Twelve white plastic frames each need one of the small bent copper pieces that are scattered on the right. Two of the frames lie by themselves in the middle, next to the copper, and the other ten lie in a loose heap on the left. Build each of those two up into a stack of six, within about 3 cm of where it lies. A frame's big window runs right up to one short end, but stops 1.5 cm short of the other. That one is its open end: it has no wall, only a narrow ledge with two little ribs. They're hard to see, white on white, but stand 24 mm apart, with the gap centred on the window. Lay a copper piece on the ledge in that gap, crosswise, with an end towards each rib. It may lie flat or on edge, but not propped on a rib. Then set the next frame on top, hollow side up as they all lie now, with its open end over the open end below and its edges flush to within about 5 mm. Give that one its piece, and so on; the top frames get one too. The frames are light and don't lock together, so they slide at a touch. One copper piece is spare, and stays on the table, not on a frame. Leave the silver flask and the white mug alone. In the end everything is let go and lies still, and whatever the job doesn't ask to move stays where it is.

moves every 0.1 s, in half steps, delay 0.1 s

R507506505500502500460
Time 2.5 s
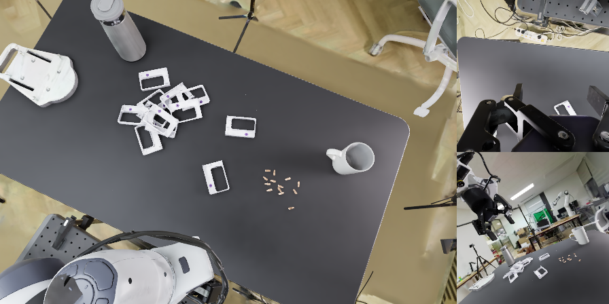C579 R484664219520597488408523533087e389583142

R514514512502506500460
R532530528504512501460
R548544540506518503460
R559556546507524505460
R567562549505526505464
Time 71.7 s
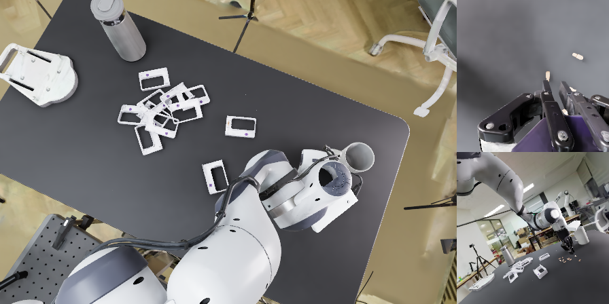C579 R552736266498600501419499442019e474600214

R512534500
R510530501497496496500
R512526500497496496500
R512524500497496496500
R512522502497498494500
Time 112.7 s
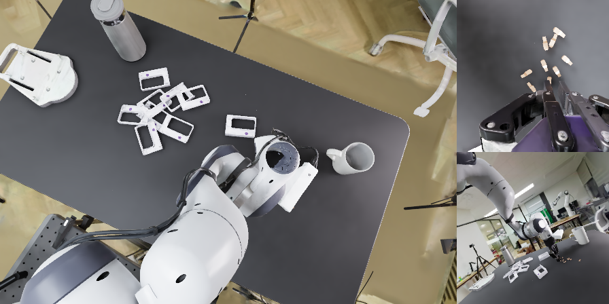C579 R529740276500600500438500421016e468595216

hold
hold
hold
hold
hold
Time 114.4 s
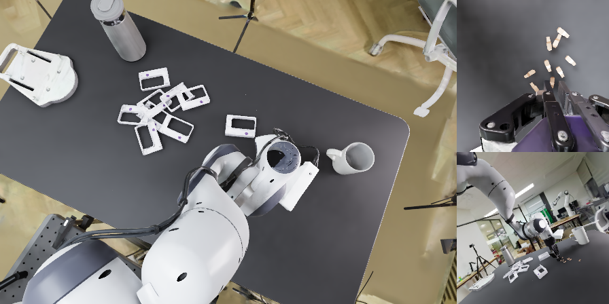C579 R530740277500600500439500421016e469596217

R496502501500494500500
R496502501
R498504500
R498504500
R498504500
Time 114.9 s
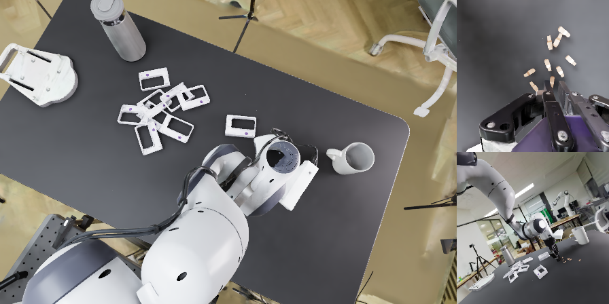C579 R529741277500600500441500419016e469596217

R500506500
R500506500
R500506502
R500504502
R502504502
R502504502
R502504502
R503504504
R503504504
R505502503
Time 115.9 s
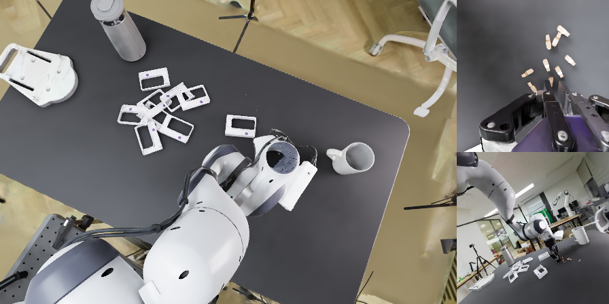C579 R529742277499600500441499419016e469596217

R502502502
hold
hold
R500502500500500500484
R500502500500500500484
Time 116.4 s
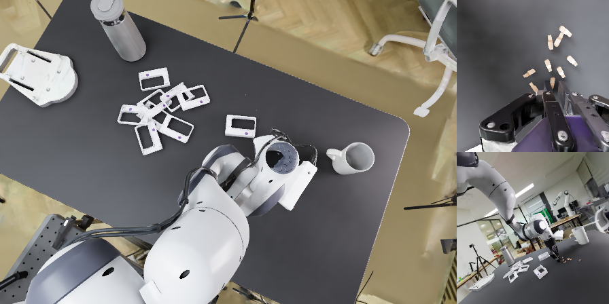C579 R529742277500600500441500419014e469596217

R500502500500500502487
R500502500500500502495
R500502500500502502495
R500502500500502502495
hold
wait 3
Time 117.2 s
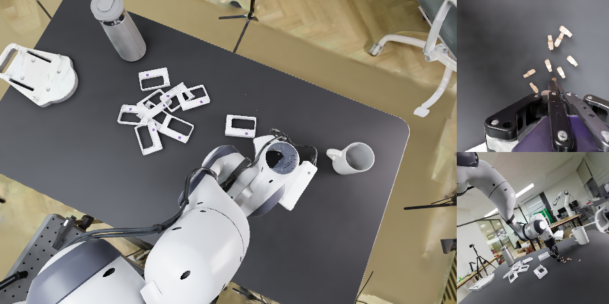C579 R529742277500600500441500419004e469596217

hold
hold
hold
hold
hold
R498494500
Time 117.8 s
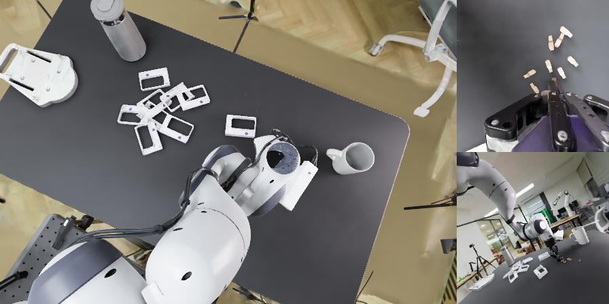C579 R530742277500600500441500419004e469597217

R498488500
R498470500500506500495
R498452500500514500495
R490430514500528500495
R479410527500538500495
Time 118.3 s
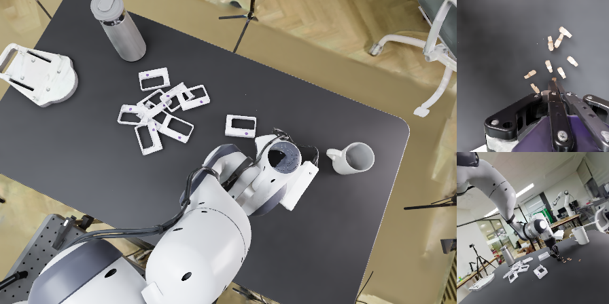C579 R530741277499600500438499421004e469596217

R462416550500546498495
R449430568498550498495
R453450555498536498495
R453466557498536498495
R457474556498540498495
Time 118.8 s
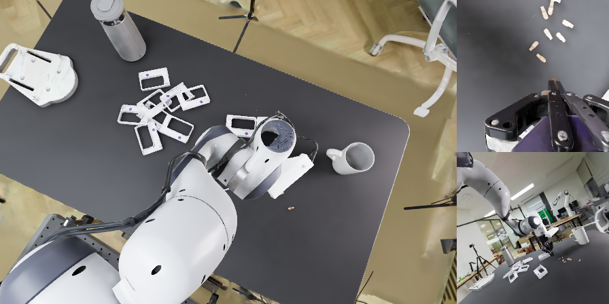C579 R523732289498600501420499440004e464593219

R473478538498534498495
R469480551497536496495
R466482559497540496495
R474486548497532496495
R470486559500536498495
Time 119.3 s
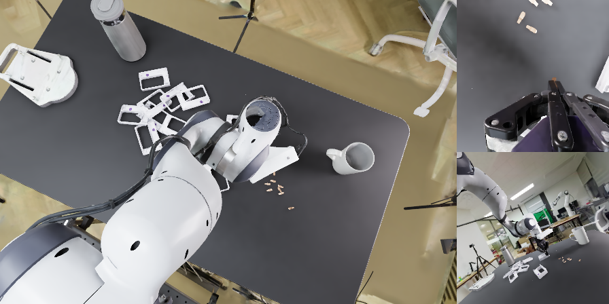C579 R517731297499600500409499458004e460594224

R467488565500540498495
R477488550500534498495
R472488558498536498495
R469488565498540498495
R477486552498532498495
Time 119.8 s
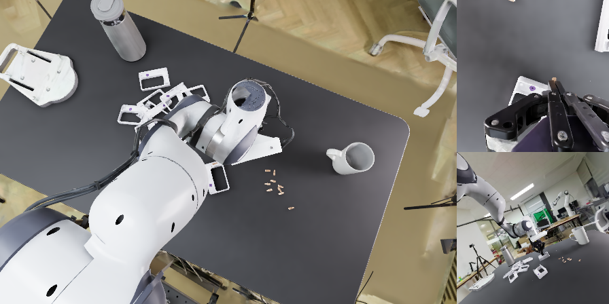C579 R510731309498600500402498481004e457596229

R474488558499534496495
R475488556499534496495
R477488554497534496495
R479492549498530498495
R484494543498526498495
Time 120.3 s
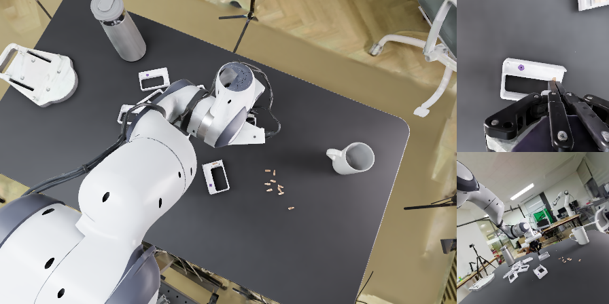C579 R503731319498600500400498500004e454599234

R489494536500522498495
R495492525499516496495
R500496514499510496495
R501498508499506496495
R503498506
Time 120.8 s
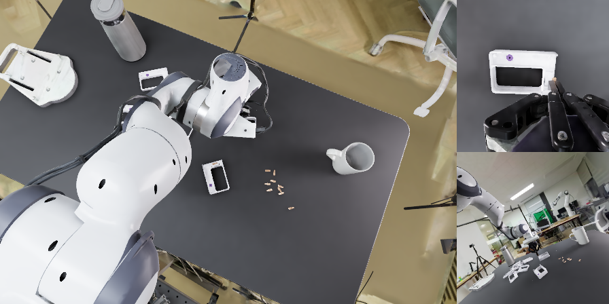C579 R501733323498600500400498509004e453602237

R505498505
R505496507
R505496507
R505494507
R505494507
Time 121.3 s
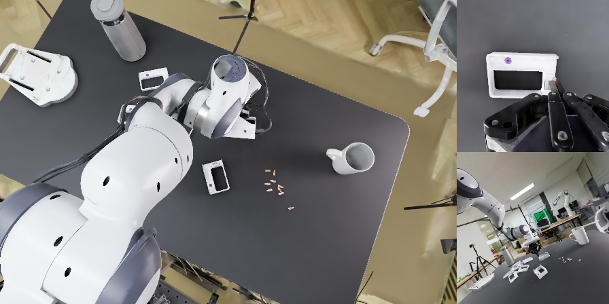C579 R501735322498600499400498509004e454603238

R505492509
R505492509
R505490509
R505490509
R505488509
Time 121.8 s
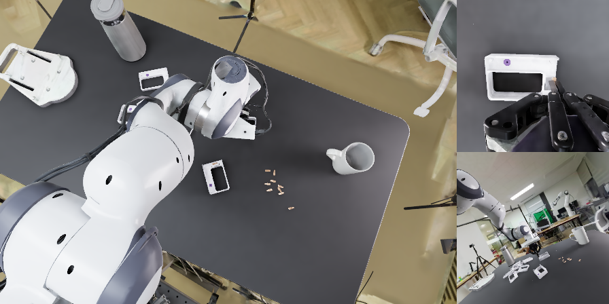C579 R501737322498600499400498509004e454604239

R506486511
R506486511
R506486511
R503486508
R501488504
R500490500
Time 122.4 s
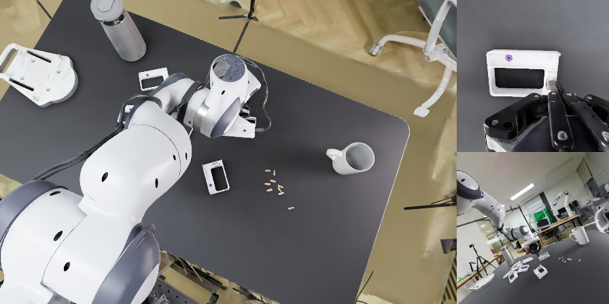C579 R502736324500600500400500510004e453604239

R499492496
R499494494
R499494494
R497496494
R497498494
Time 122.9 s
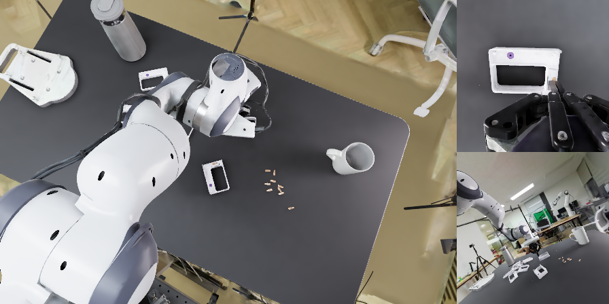C579 R502735324501600501401501510004e452603239

R495500493
R495500493
R497500494
hold
hold
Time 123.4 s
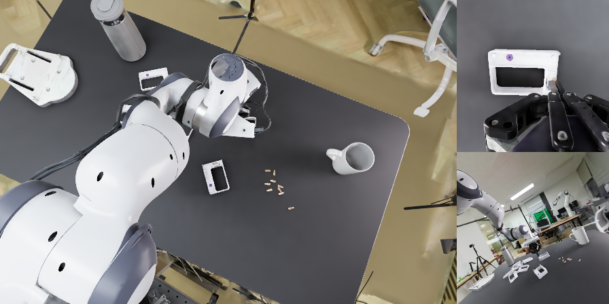C579 R502735323500600500401500510004e452603239

R500500500500498502514
R500500500500498502508
R500500500500498502508
hold
hold
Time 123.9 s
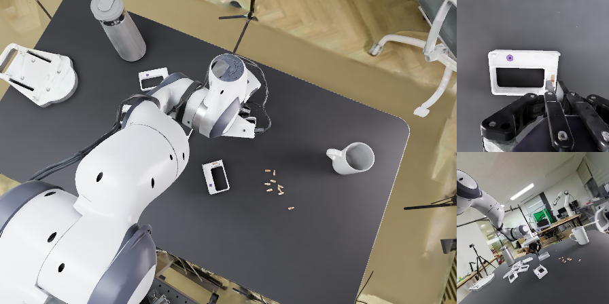C579 R502735323500600500401500510013e452603239

hold
hold
hold
hold
hold
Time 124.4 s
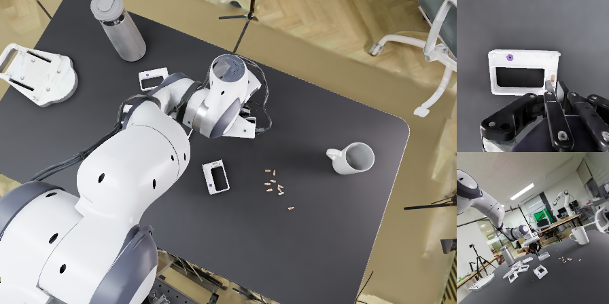C579 R502735323500600500400500509013e452603239

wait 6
R502492502
R502486502
R500472502498510500530
R498460502498516502530
R489458510497532505527
R480460515497542506518
